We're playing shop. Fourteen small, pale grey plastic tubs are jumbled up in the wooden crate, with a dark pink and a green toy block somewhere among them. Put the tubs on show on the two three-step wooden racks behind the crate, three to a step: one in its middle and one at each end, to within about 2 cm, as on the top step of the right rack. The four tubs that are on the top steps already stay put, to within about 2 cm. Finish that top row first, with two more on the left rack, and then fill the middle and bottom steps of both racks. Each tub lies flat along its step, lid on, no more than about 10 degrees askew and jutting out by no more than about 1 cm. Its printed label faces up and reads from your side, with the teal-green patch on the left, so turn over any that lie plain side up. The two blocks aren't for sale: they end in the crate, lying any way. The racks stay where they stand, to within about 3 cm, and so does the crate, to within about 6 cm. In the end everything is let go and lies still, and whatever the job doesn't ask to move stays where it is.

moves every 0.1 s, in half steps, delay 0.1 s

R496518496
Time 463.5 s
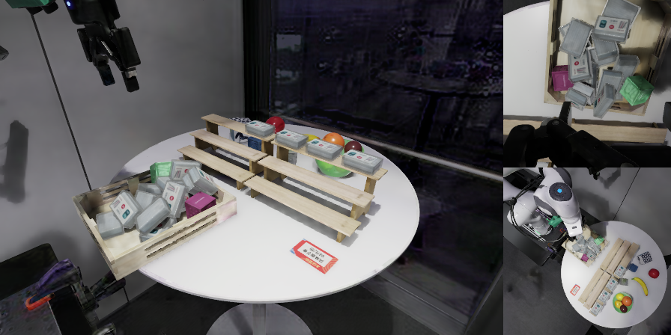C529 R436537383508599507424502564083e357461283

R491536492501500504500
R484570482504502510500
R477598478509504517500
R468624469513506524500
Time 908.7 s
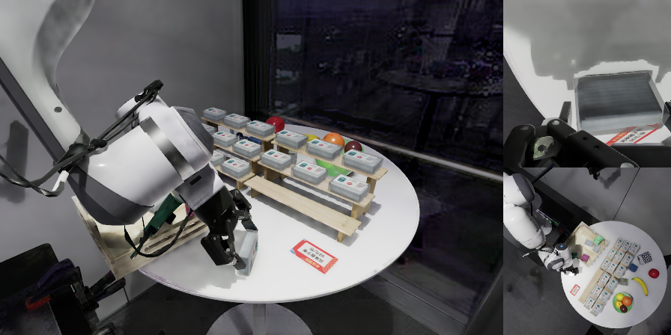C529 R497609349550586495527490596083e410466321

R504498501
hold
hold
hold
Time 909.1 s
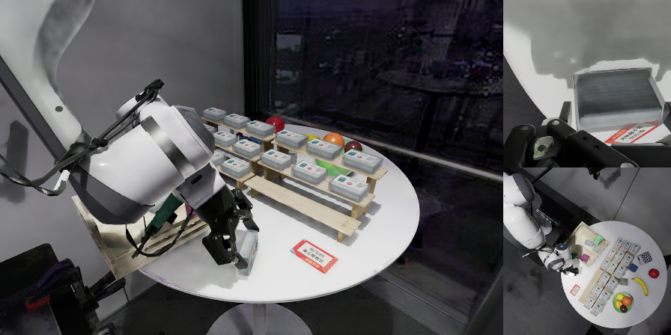C529 R498609349551586495527490596083e410466321

hold
R496502507500498506500
R495502511502498510500
R495502509502498516500
R490504504506498520500
R486508497508498524500
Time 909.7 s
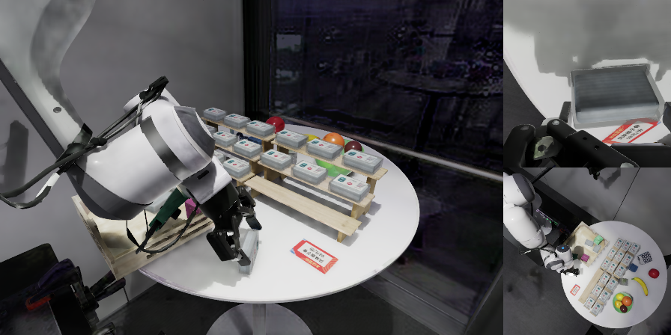C529 R499608351547588494527492596083e411466321

R483510492509498525500
R481510488509496525500
R481508488510496524500
R481502490510498524500
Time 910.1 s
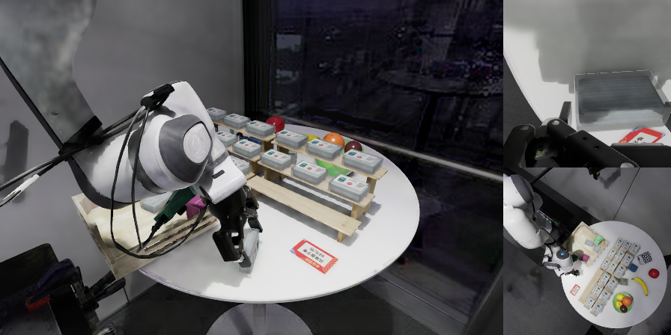C529 R498610350536593496528493596083e412466319

R483498495509498525500
R484496496509498531500
R486494497511498538500
R491494497512498548500
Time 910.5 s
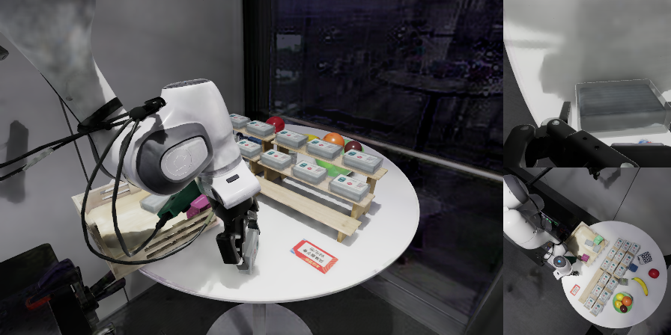C529 R495611350519598501527494596083e413465314

R501494499512498556500
R509496503515498562500
R517502508518500565500
R520514514521500567500
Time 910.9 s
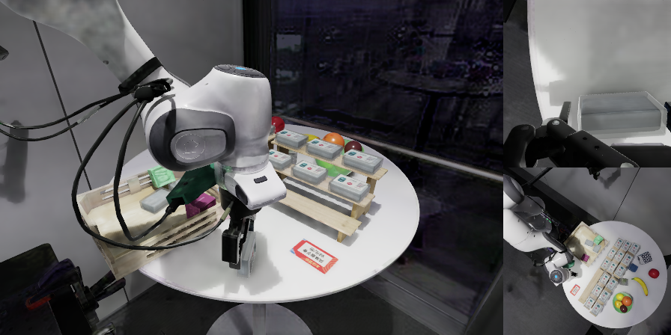C529 R491607348489599505527498596083e416466311

R523526517523500569500
R527534518523502569500
R529538519523502569500
R530536518522504566500
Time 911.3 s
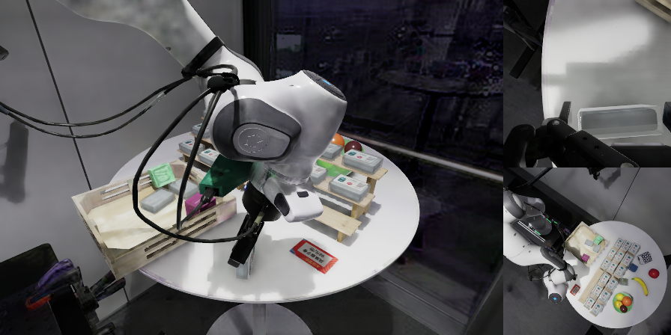C529 R490606348459591510526501597083e426473308

R531534516521504565500
R531532514519504555500
R531532511518504548500
R530530509515506536500
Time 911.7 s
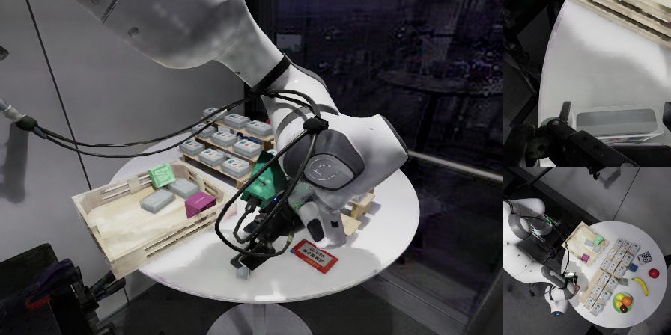C529 R490607349431571516524501597083e443489307

R527528507512506528500
R526524505509506517500
R524522504506506508500
R520520502504506504500
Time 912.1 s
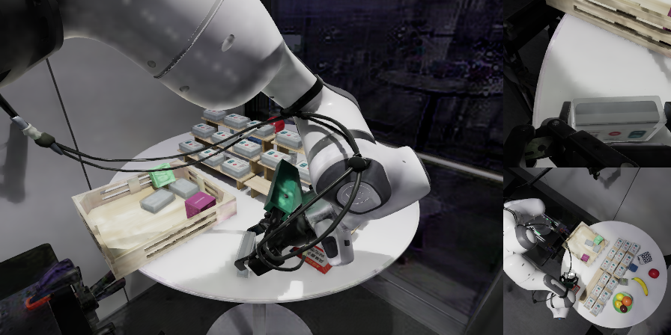C529 R491608350424562518524501597083e449498306

R517518503503506503500
R514518503503506503500
R513518501503506503500
R510516501503506503500
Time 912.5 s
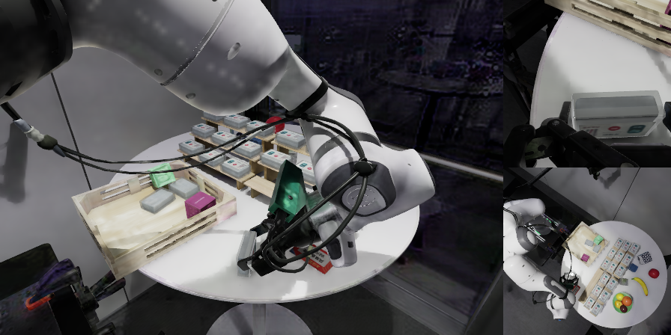C529 R492609350424562519524500597083e450500306

R506512500
R503504500
hold
R499492504
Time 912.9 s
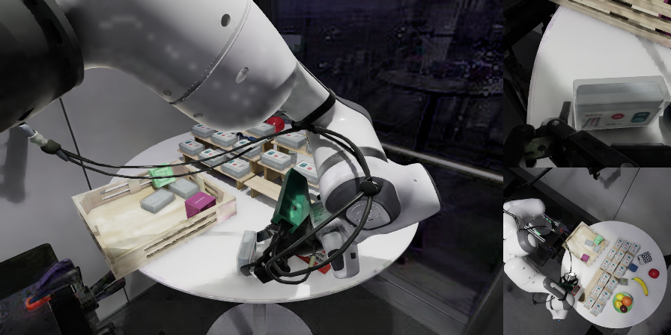C529 R493611350423560522527499596083e451503305

R497492503
R496494501
R496496499
R496496496
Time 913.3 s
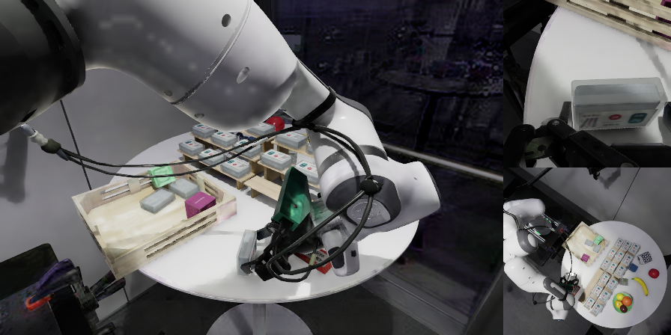C529 R493611351423560522527499596083e451503305

R496496496
R496496496
R496496496
R496496496499500499460
R496498496499500499460
R496498496499500499460
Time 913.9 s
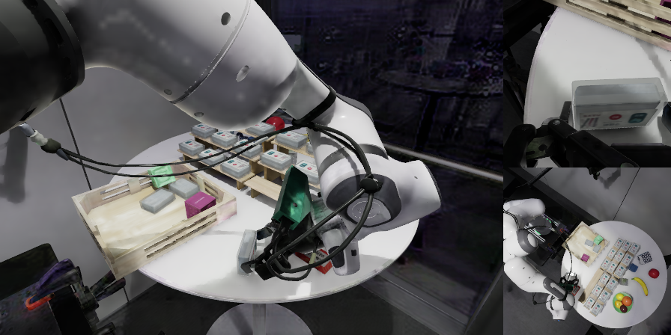C529 R494610350424561522527499596076e451502305

R494500497499500499460
R497502497499500499460
R499504499499500499460
R501506499
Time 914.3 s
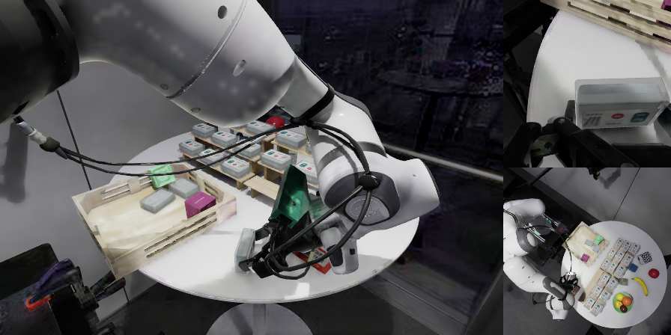C529 R492610350423560521527500596076e451501305

R504506499
R504506499
R504504499
R503484500
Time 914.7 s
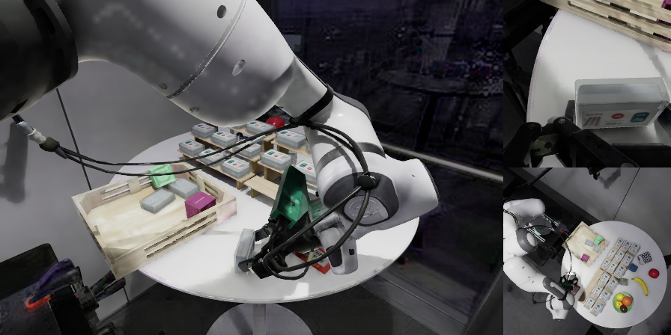C529 R493610350424561522527500596076e451501305

R503466500
R506456506501498493490
R507450510504496484490
R503452525505492463490
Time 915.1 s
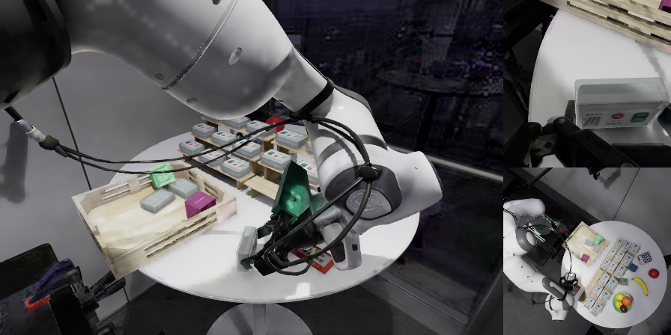C529 R494607350425563521527499596076e449498305

R499456541509488445490
R491462555509478428490
R480462561507470418490
R476464566504462415490
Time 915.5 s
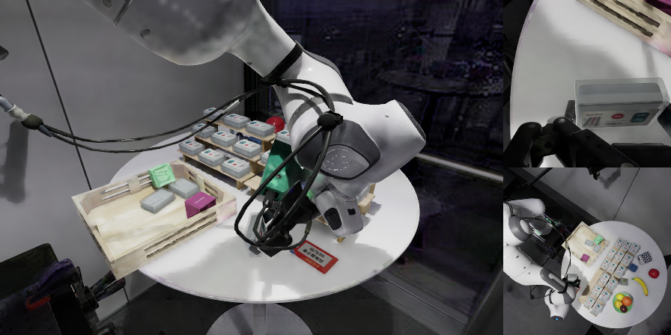C529 R499603356444580522522489597076e440485307

R476468563500454417490
R479470565497444425490
R487472568497436434490
R496472579505430446490
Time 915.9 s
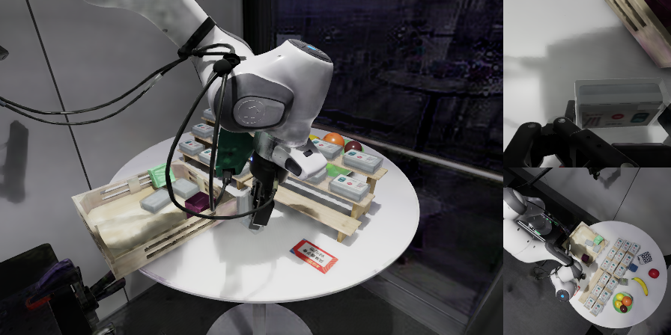C529 R496598369482597514493484599076e421470312

R506472586510426455490
R513474585516430460490
R517476580522436460490
R516478573525446460490
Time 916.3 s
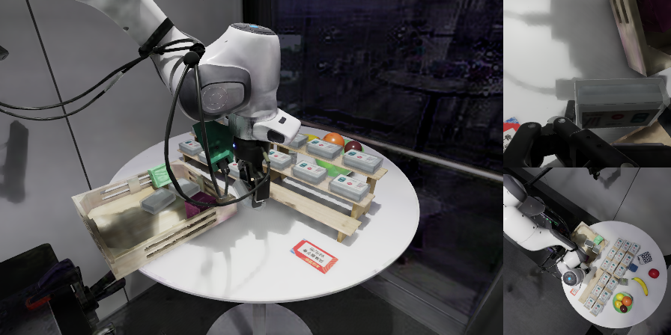C529 R497595380498598517462483591076e415466315

R508478569528454460490
R505476561526462458490
R505476555525468457490
R507480551522474457490
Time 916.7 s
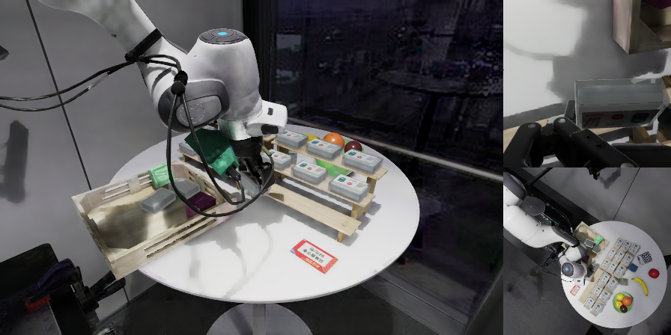C529 R499594390514594532440483578076e414466315

R507484551519476460490
R512496551518480464490
R519508552518484467490
R528522555515488476490
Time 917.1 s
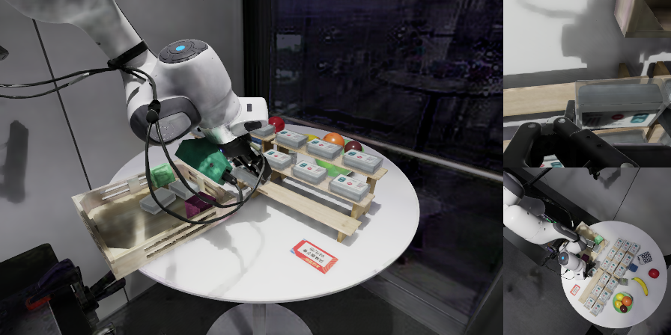C529 R498591395531586541429492570076e415466314

R534534557514490483490
R536540557511492491490
R538540562508492497490
R542536563507494498490
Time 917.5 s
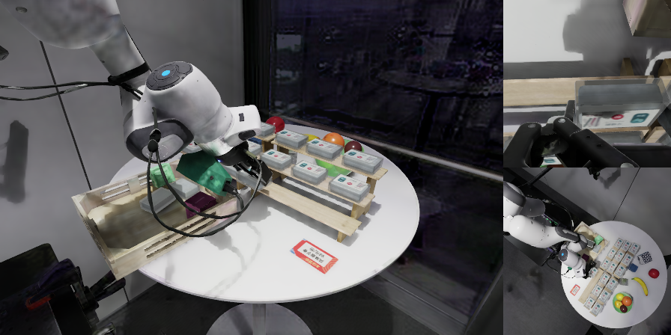C529 R500596398537581546427495568076e423471314

R544530561506494500490
R541526556504494499490
R535524550504494499490
R531518543504496499490
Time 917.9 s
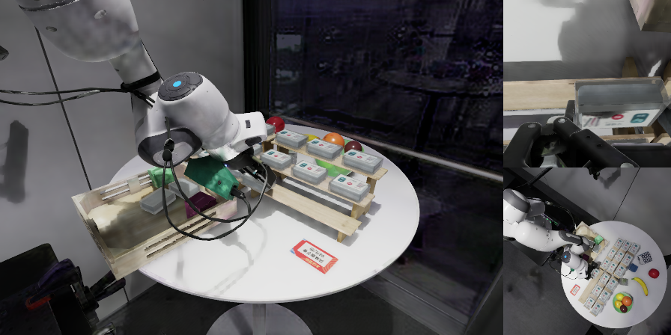C529 R503599401537581546426495567076e427474316

R526514539504496499490
R525510535504496499490
R522508532503496500490
R522508532503494500490
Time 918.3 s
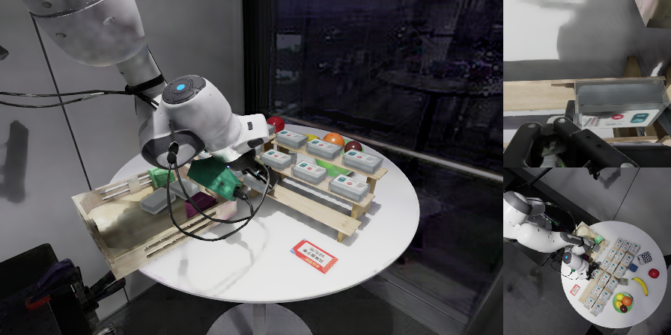C529 R503600402537580546427495568076e428476317

R520508534503494500490
R518508531
R516506524
R512502514
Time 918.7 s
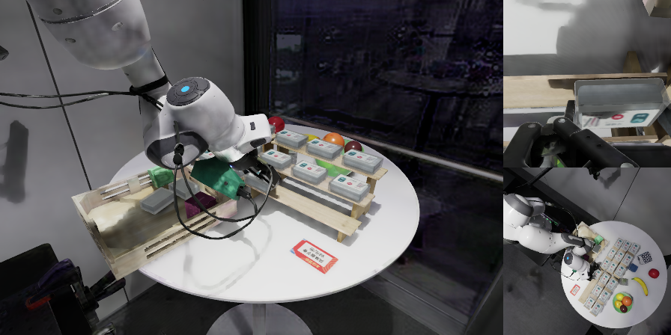C529 R505601405537580548425495566076e430477318

R506498506
R501494499
R497494497
R496494496
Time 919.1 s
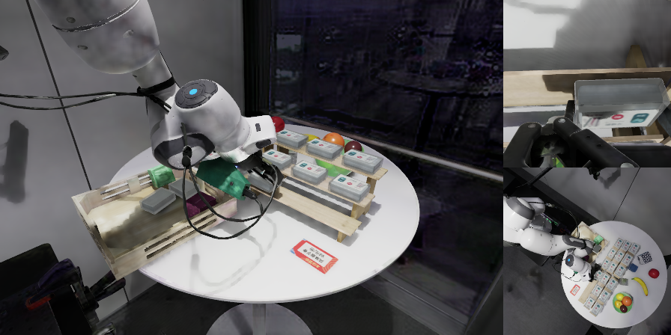C529 R507602407536580549425494566076e432479318

R494494494
R494494494
R494494494
R494494494
R494494494
R494494494
R494494494
R494496494
R494498494
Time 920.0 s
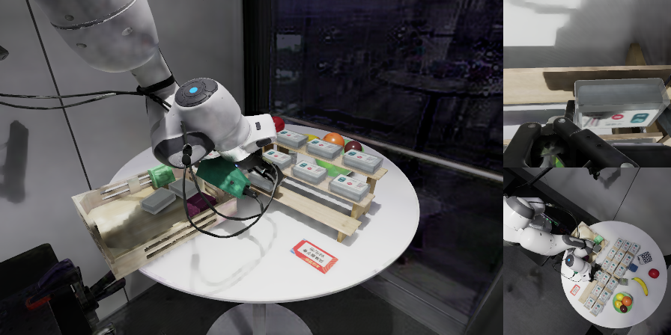C529 R507601407536580549425494565076e431478318

R496500496
R497502497
hold
hold
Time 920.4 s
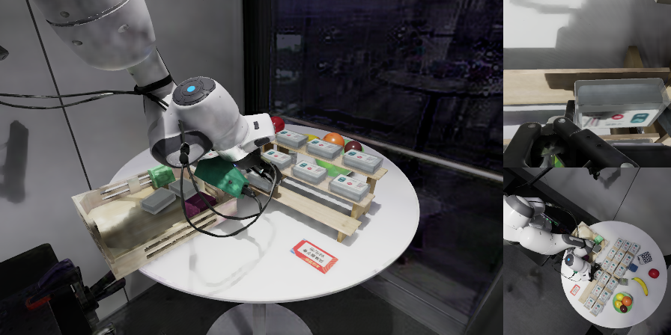C529 R506601406536580548424495565076e431478318

hold
hold
R503500500503502500514
R501500501503502500508
R500500503503502500508
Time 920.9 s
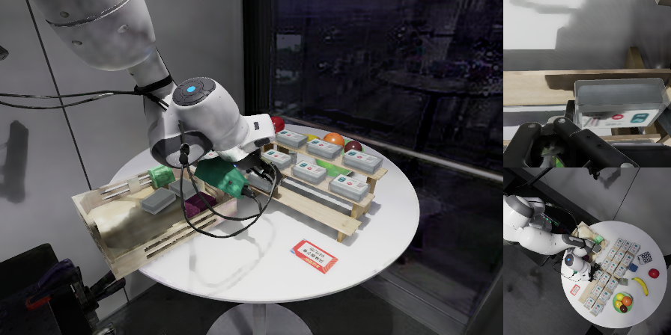C529 R506601406536580548425494566077e431478318

R499500504500500500505
R499500504
R499502504
R499502504
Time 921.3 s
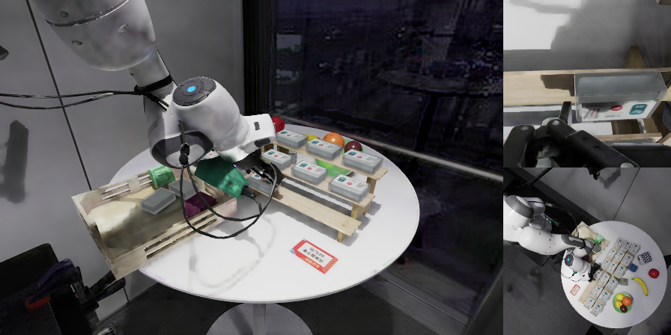C529 R506601406536580548425494566083e431478317

R499502504
R499502504
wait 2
R496486496
R488468489
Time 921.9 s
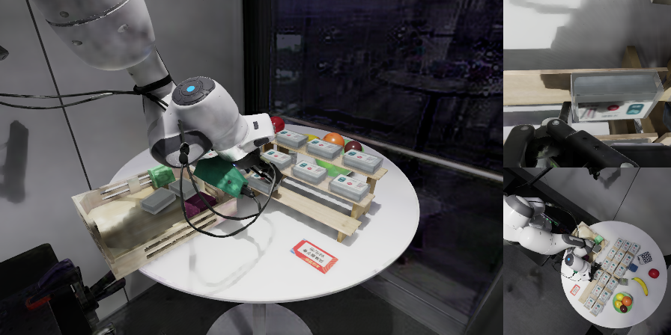C529 R505601406536580548425494565083e430477318

R477444483496496499500
R463424481490490499500
R447426483482484499500
R439436483474480498500
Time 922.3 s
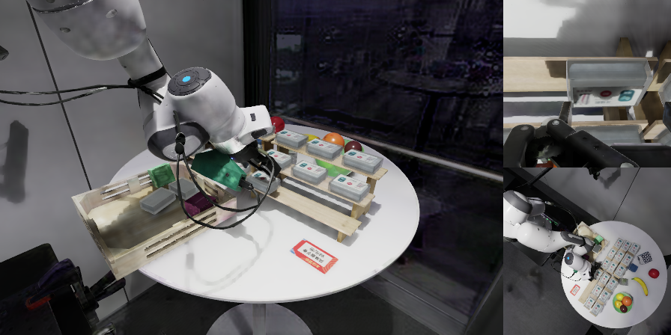C529 R503596407535580548423496563083e426474318

R438452487470480496500
R439464491467480494500
R441472498464478491500
R452476498469482492500
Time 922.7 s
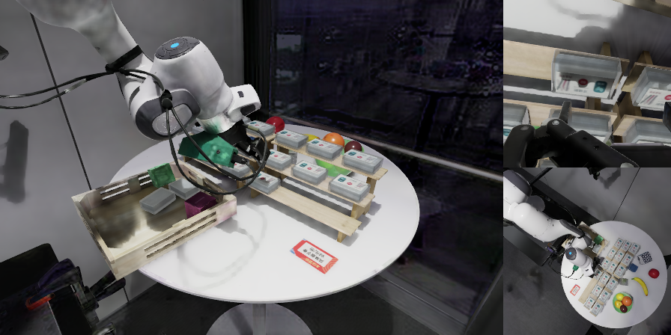C529 R494589407532586539415508552083e411466322

R449478498464480491500
R435476501449468490500
R419472503433458489500
R408462512434444500500
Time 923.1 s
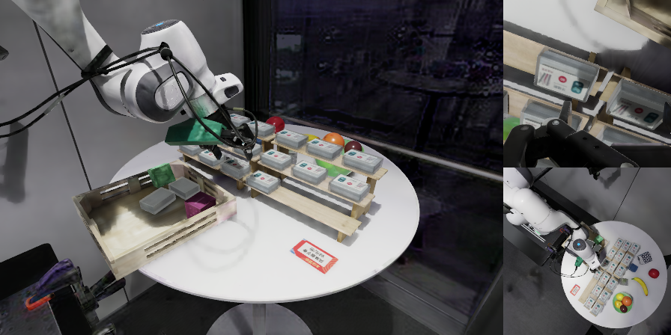C529 R486588407532591525410521539083e402463324

R404450524439434511500
R410450527460426530500
R411458529478424546500
R413466530497424558500
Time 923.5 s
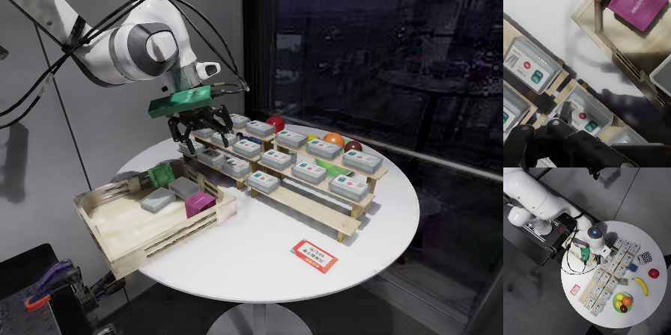C529 R468581410517598505402517498083e395461323

R414470531510426562500
R410468533515430559500
R405466539518434553500
R409472543515446542500
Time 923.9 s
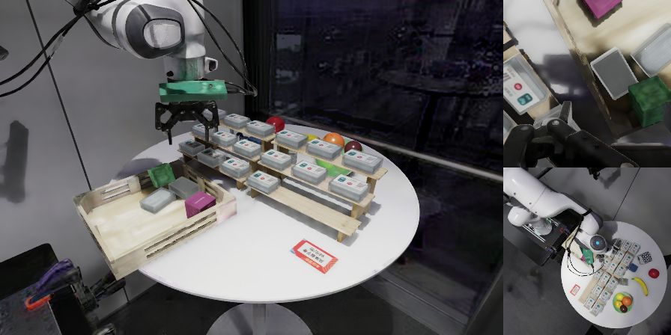C529 R456578411489599508405492469083e394461323

R415480545512454531500
R437498542510470521500
R455516538509480514500
R477518530507488513500
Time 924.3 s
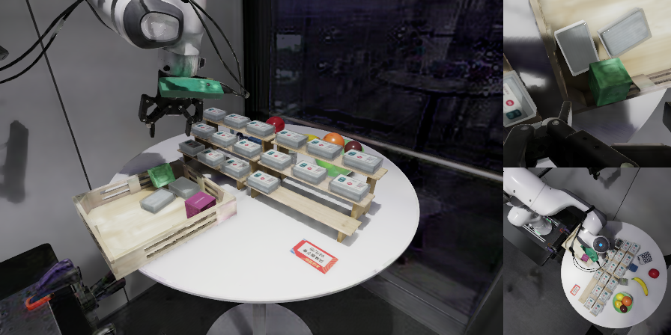C529 R444575415474596508415481450083e394461323

R488516524507490510500
R493512521506492508500
R495508523506494508500
R495504523507494507500
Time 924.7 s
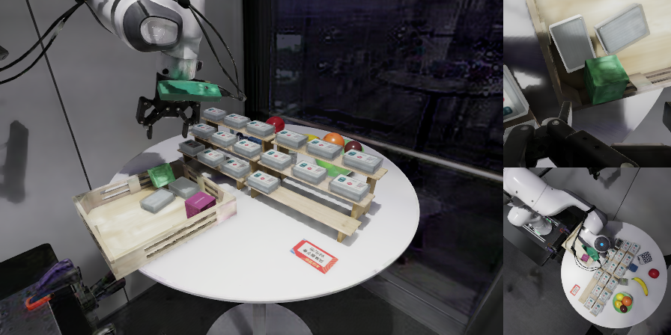C529 R443576415473596507416480449083e394461324

R495504523507494507500
R498504520506496506500
R500504517504496504500
R504502513
